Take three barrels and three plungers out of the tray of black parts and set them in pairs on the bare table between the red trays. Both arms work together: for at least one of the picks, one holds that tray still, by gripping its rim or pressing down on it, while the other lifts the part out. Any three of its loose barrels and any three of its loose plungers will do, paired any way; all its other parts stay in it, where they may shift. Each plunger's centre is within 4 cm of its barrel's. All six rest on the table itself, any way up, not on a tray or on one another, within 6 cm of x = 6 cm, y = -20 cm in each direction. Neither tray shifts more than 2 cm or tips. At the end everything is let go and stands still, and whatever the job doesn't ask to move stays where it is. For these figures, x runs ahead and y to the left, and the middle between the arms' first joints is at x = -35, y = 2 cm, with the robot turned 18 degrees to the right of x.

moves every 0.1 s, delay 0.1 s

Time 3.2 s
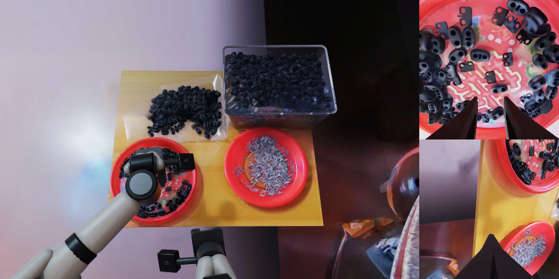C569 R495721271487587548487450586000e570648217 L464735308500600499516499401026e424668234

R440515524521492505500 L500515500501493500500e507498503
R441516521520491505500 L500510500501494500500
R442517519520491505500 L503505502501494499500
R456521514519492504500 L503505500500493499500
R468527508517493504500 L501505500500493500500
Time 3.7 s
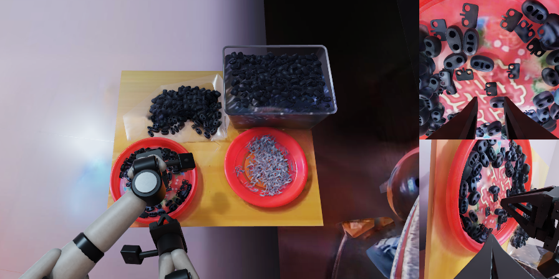C569 R468729284474562574481421559000e553668223 L464741309500600499527499404026e427669234

R483525503509496502500 L501504499500496500500
R494522500
R497510502
R496505503
R499507499
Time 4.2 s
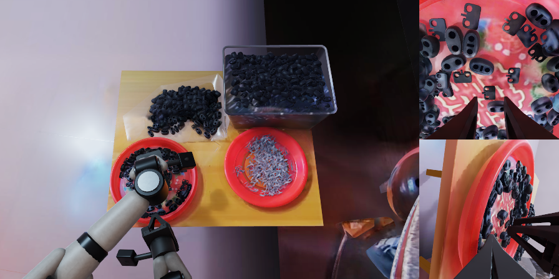C569 R463740285469553579480415549000e546677221 L464742308500600499531499405026e429669234

R501508497
R502506498e503509491
R503506498e504509490 Le499495502
R503506497 Le499495502
R502504497 L498499501
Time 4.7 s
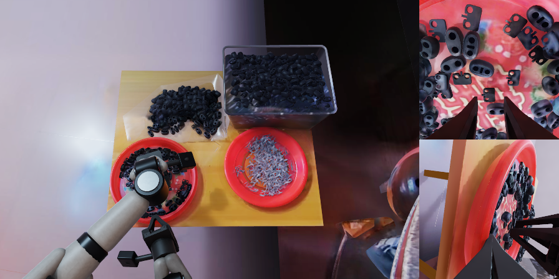C569 R463742285469551580480414547000e545680218 L464743308501600499532498405026e429669234

R501502499 L498498502
R501502499
R501502498
R501502499
R500502499
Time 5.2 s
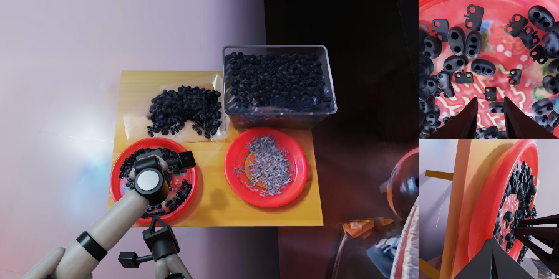C569 R463742284469551580481414548000e546680218 L464742309501600499532499405026e429668235

R500502499
hold
hold
hold
L499503499
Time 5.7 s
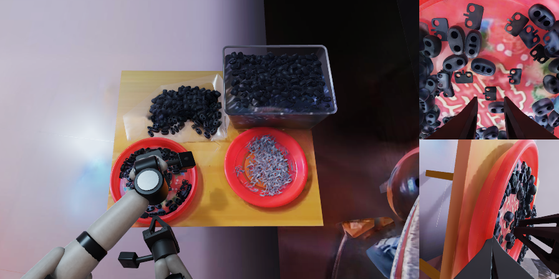C569 R463742284469551580481414548000e546681218 L464742308501600499532499405026e429668235

L499506498
L499510498
L500512498
L502512498
L505508500
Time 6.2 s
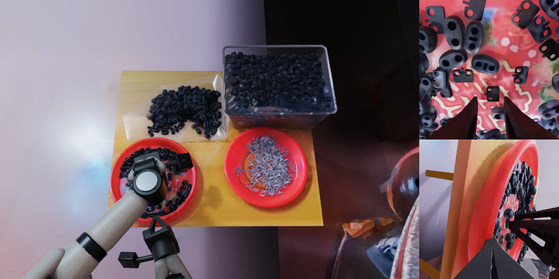C569 R463742284469551580481414548000e546681218 L462745308499600499532499405026e429669234

L505504501
L505503501
L503503501500501499495
L503502500501501499495
L503501500501500500493
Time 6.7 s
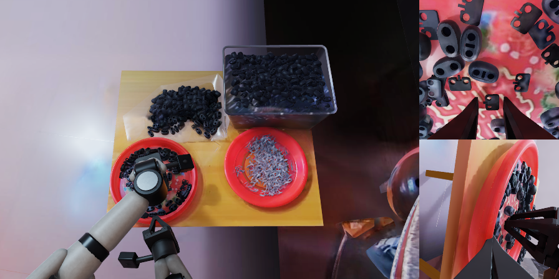C569 R463742284469551580481414548000e546681218 L463747308500600499532499405023e430670234

L503501499500500500493
L502501499500500500493
L502500500500500500494
L503501499
L503500499
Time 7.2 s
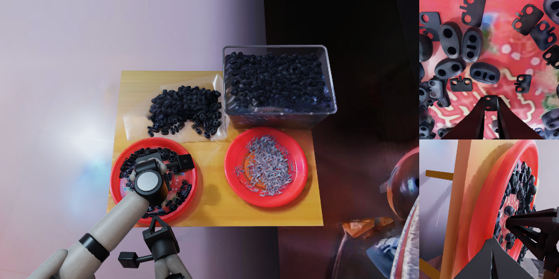C569 R463742284469551580481414548000e546681218 L463747309500600500531500405012e430670234

hold
hold
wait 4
L500486500
L500471500500502500500
L517468489500505499500
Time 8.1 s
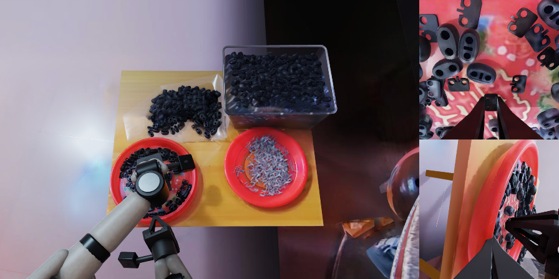C569 R463742284469551580481414548000e546681218 L464745308500600499532499405012e430670234

L531472480501506500500
L545487469499508499500
L548497465499508499500
L550498466499507499500
L553498465499508499500
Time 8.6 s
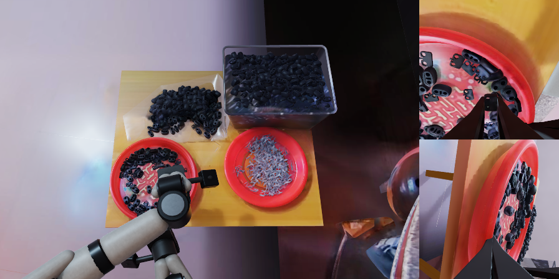C569 R463742284469551580481414548000e546681218 L481737296499600500521500402012e429668234

L541510474500508499500
L528523483500508499500
L512528491500505500500
L502525495
L500513500e503503499
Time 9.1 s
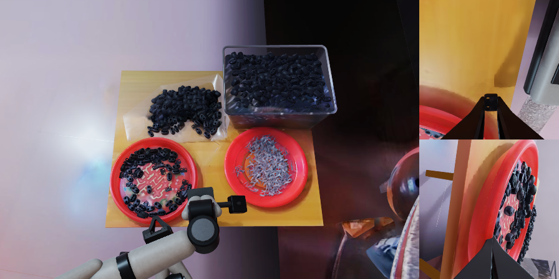C569 R463742284469551580481414548000e546681218 L495745285500600499511499401012e436673233

L502505502
L502501501500501499512
L502499502500501499512
L502499501500501500508
L502499501
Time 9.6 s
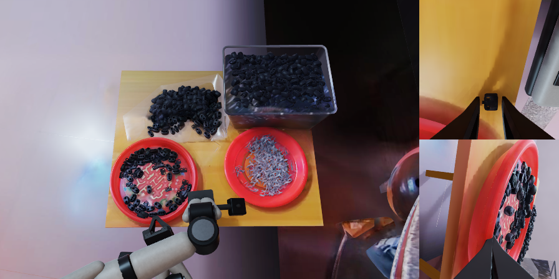C569 R463742284469551580481414548000e546681218 L495748285500600499510499401023e437674232

hold
hold
hold
hold
hold
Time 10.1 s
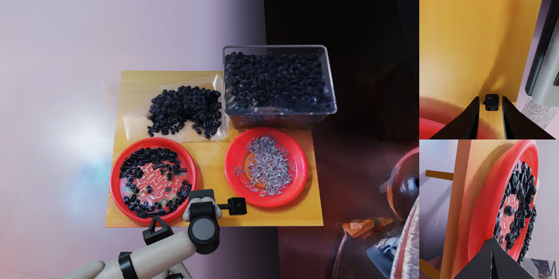C569 R463742284469551580481414548000e546680218 L496748285500600499510499401023e437673232

hold
R500491505 L500491500
R499483510 L500481500500501500500
R506477499 L494472506501515501500
R514473487 L486470511502527503500
R526486472 L473482520503531504500
R534496468 L467493526503531504500
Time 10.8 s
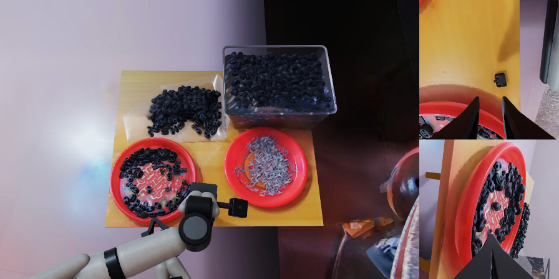C569 R464735280467552579481415549000e551677218 L495737289499600503483503402023e431666235

R538499468 L465501527502531505500
R536498467 L463502528502530505500
R532497470502501500540e528494474 L465499531503530504500
R530497474502501500540e525495473 L466498531504530504500
R524499479501501499536 L469501528504531504500
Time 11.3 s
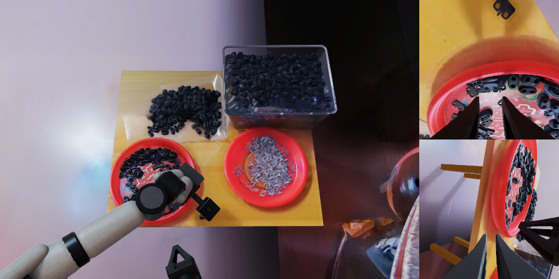C569 R480736262468554578481416550020e564673208 L481737302497600508430503428023e421657236

R519497486502500499516 L473502525504531504500
R509495494503500500500 L480507518504531504500
R502493501503500501500e505503489 L492510512504532504500
R500495502e503506489 L500510505503532503500
R502497502 L502507503503532503500
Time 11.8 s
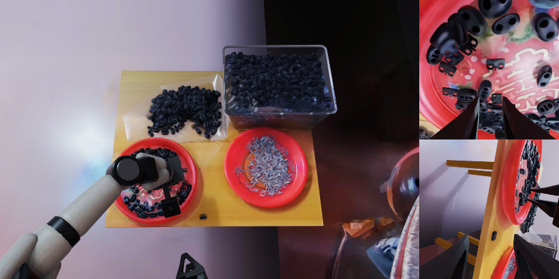C569 R485736257468553578481415550045e569672202 L470741311498599516402501478023e425652239

R502497502 L502502503502519502500
R501495504 L502499502501505501500
R501496503 L502498502
R500497503 L499499501
R501498502 L499500501
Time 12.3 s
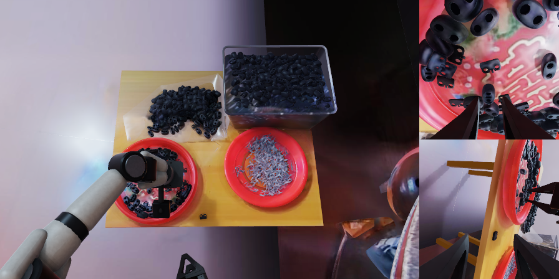C569 R485736256468554578481416550045e570673200 L471742311501598518400500501023e430651241

R501499502 L499499502
R501499502
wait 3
L500504501501494500500
L501508502500488500500
L503508499499492499500
L501510495498497500500
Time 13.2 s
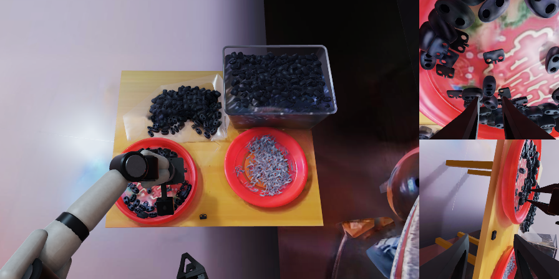C569 R485736257468553579481415550045e570673200 L471742313498598520400500492023e430652241

L501508497
L501508500
L501507499500500499495
L501505497500500499495
L501504497500500499493
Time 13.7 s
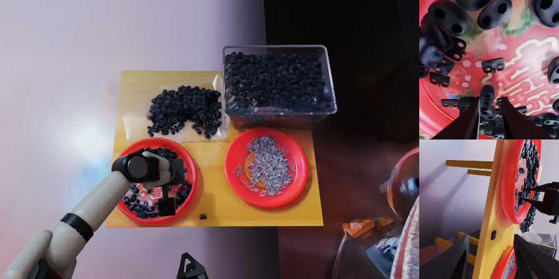C569 R485736257468553579481415550045e570673200 L471744313497598519401499490020e432653241

L500503498500500500493
L499504498499500500494
L500504498
L500503497
L500503497
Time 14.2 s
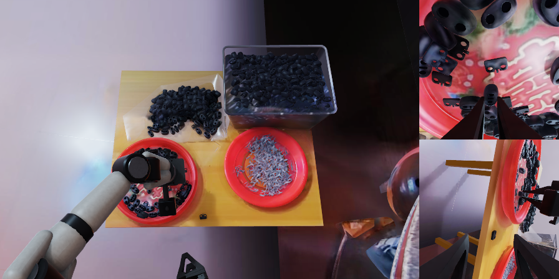C569 R485736257468553579481415550045e570673200 L471744314497598519401499490013e431653241

L501502498
L500502498
L501502498
L500502498
L500502498
L501501499
L501501499
L500502498
L500495499
L500489499500499500500
L505479495498486498500
L508470496498473498500
L515476490498468498500
